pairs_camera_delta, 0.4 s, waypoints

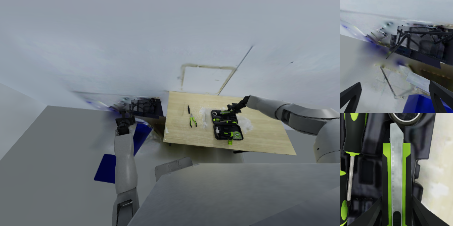R 604 -9 968, -28 46 84, -8 -88 46, 37. L -362 42 797, -31 -33 89, 95 -16 27, 89. Base. Head -15 62. Camera 911, 0 -47 -88

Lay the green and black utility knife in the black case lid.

R: position x=+5 y=+10 z=+15 rotation rx=-0.4 ry=+0.4 rz=+0.0 grip=-37 | L: position x=+0 y=+0 z=+0 rotation rx=-0.1 ry=+0.0 rz=+0.0 grip=-1 | base forward=+0 left=+0 turn_left=+0.1
